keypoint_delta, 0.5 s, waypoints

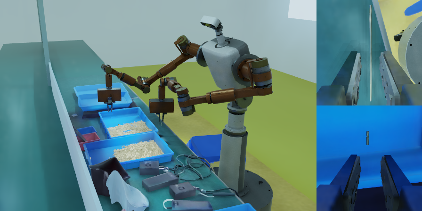R -330 784 2058, -2 100 0, -98 -2 -20, 14. L 20 818 1969, -1 97 22, 100 0 7, 13. Camera 848, 0 34 94, 100 0 0

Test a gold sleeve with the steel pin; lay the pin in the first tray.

R503528496506500500497501498 L500500500505500500496500500
